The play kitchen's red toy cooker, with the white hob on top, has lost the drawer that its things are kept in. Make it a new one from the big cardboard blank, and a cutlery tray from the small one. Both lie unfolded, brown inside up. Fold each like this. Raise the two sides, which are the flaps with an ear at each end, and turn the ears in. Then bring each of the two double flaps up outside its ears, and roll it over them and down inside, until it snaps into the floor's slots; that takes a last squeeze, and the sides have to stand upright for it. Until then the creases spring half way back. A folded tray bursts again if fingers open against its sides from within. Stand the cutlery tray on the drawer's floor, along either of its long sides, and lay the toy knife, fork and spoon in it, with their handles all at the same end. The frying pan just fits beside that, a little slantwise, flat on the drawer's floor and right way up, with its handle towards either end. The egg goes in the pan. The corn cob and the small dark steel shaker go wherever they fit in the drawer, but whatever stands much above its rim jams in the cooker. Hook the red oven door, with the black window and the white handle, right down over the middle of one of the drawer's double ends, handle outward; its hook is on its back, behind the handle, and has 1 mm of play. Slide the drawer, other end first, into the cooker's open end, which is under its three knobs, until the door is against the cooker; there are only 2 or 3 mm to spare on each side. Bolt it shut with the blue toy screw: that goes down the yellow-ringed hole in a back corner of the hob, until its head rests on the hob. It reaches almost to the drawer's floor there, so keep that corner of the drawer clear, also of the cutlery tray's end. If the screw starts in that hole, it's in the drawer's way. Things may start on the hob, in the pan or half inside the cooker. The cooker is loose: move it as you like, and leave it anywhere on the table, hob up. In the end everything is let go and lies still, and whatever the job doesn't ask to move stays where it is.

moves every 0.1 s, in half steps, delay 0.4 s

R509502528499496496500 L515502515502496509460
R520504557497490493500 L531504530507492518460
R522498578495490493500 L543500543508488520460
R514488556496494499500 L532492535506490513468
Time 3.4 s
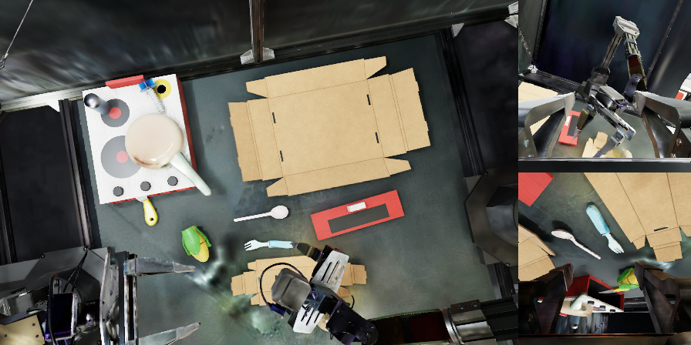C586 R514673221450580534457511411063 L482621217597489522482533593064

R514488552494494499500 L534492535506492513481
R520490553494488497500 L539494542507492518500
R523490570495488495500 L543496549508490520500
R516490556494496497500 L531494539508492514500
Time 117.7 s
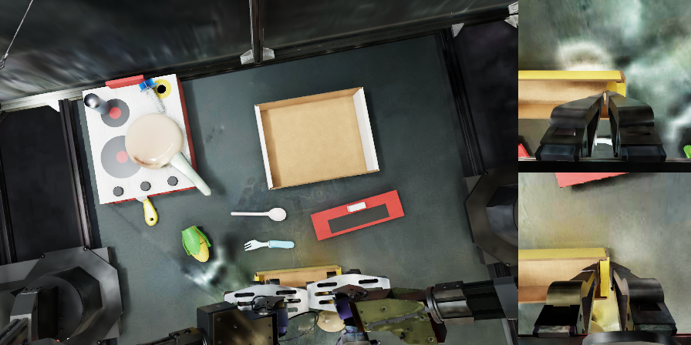C586 R544692209507600500599493508008 L505689205505600500600495507000

L474490497502500480517
L480494496503500484509
L486496497503500482500
L491500496502500480500
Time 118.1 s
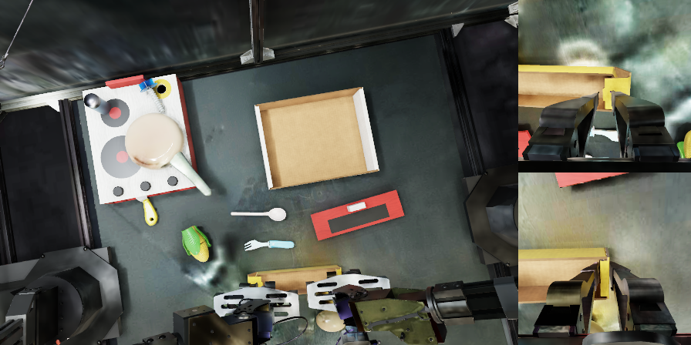C586 R544692209507600500599493508008 L503685205514599501599486507015

L499502496502502478500
L501506496502502480500
L505510495501500482500
L503510494501500486500
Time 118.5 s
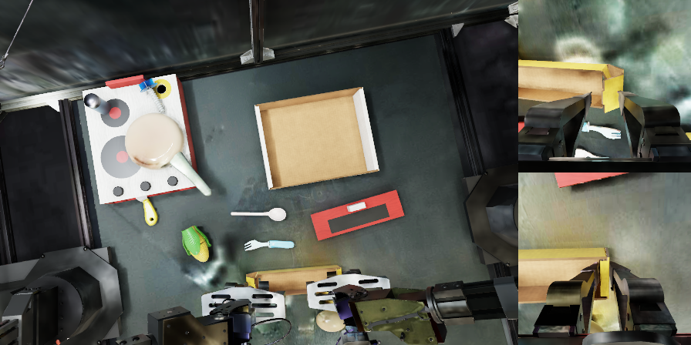C586 R544692209507600500599493508008 L500685205524597502597476507027

L501504494500500490500
L499504496
L501504496
L499504496
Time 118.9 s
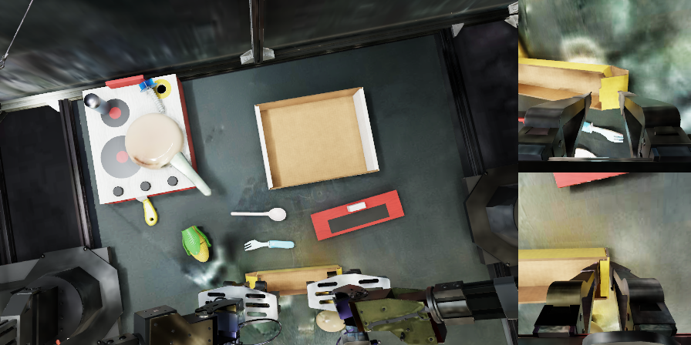C586 R544692209507600500599493508008 L501686205535594503594465506028

L501502494
L499504496
L499504496
L499504496
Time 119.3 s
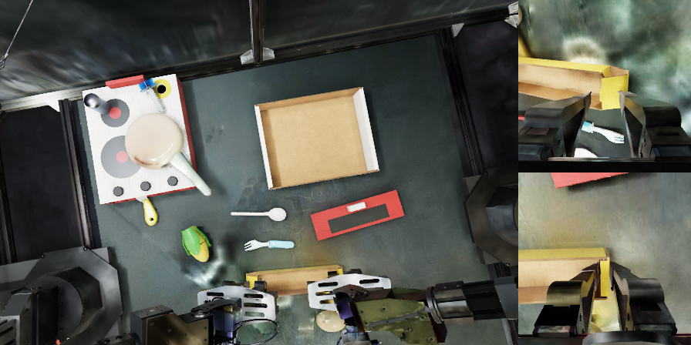C586 R545692209508600500599492508008 L501686205537593503593463506028

L501502496
L503488496
L505474495
L497472493500500490520
L493472495502502480520
L485490495502502478519
L483506493501500482510
L485512493501500486505
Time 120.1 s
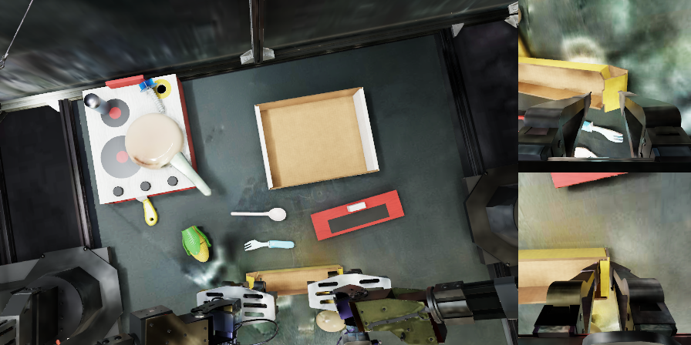C586 R545692209508600500599492508008 L501685205537593503593463506032

L489508492500502490500
L493510493499502494500
L497512493
L497516495
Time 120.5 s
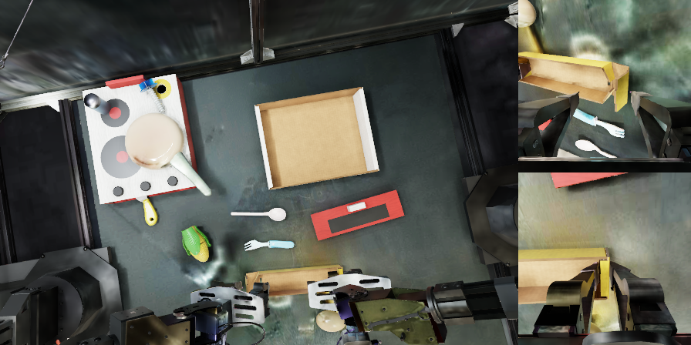C586 R545692209508600500599492508008 L499684206547588504588453506055

L495520495
L493516497
L491510494
L491508494
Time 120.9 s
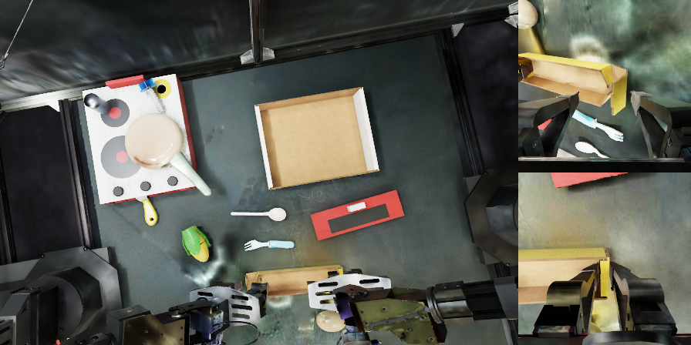C586 R545692209508600500599492508008 L500685205551586504586449506055

L493506495
L493506497
L493506497
L494504497
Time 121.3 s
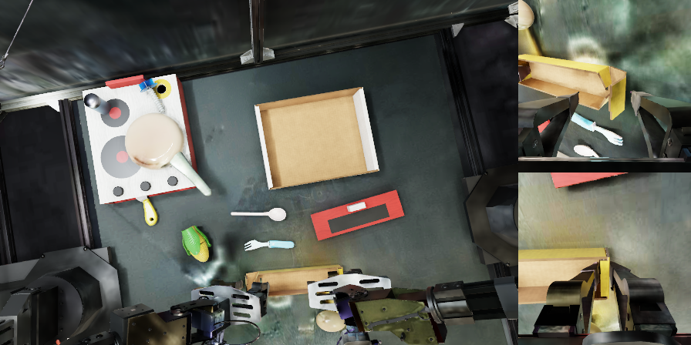C586 R545692209508600500599492508008 L500686205551586504586449505055

L494504497
L497502495
hold
hold
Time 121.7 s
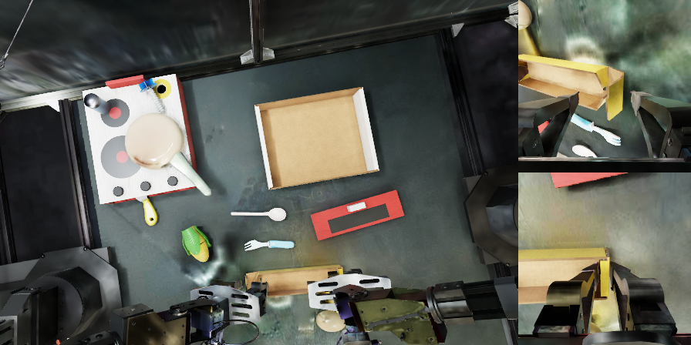C586 R545692209508600500599492508008 L499687205550586504586450505055

hold
hold
L496478501501500504500
L490456500500500508500
